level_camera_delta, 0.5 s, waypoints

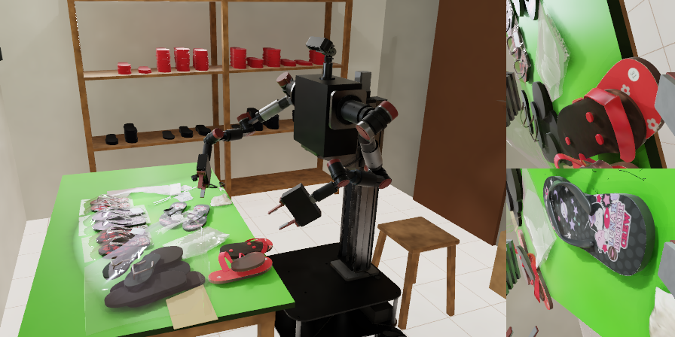R -237 792 1876, -6 56 -82, 5 83 56, 69. L 91 770 1541, -80 58 13, 57 81 -10, 68. Camera 868, 0 34 94, 100 0 0

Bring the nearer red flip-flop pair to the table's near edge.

R500486505500500500501 L500500500500500500501
